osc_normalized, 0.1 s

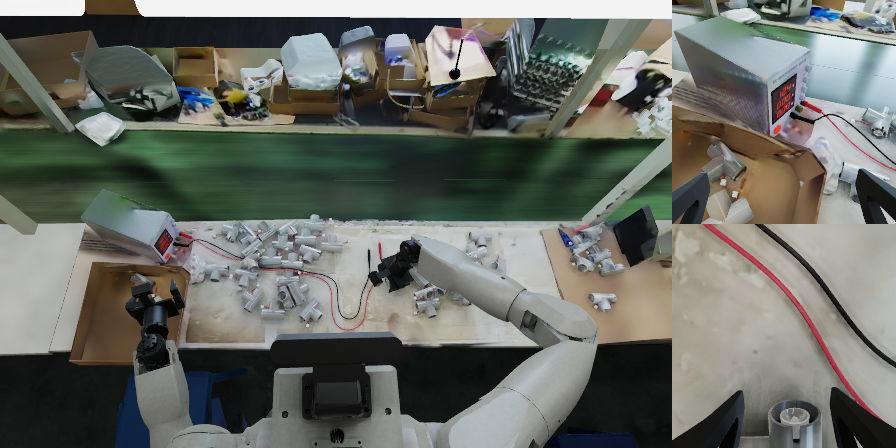R 506 -191 29, -14 27 -95, 89 45 0, 53. L 433 480 213, 90 26 -36, 28 -96 2, 89. Camera 29 20 1322, 48 -3 -88, -2 -100 2

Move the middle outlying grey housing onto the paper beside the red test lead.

[0.005, -0.014, -0.016, 0.001, -0.004, -0.002, -0.20, 0.000, 0.000, 0.000, 0.000, 0.000, 0.000, -0.98]
